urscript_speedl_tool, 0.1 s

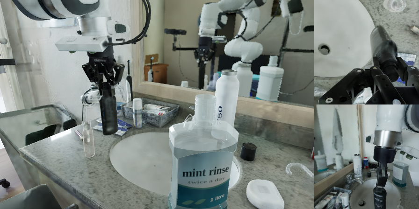R -157 171 617, 5 99 11, -94 1 35, 32. Camera 363, 0 33 94, 100 0 0

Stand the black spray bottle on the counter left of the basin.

speedl(in_tool([0.005, 0.091, 0.044, 0.00, 0.00, 0.00]), a=5)
rq_move(255)
